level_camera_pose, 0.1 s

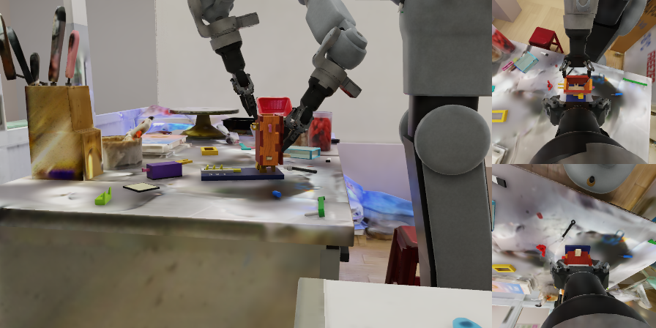R 86 165 1155, -55 83 -8, 13 0 -99, 87. L 20 89 1150, 34 94 4, 13 0 -99, 100. Camera 236, 0 18 98, 100 0 0
R521541539445583492513500401087 L505522538534594504513500401100

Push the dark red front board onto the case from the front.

R521541539445583492513500401046 L506524537534594504512500401101
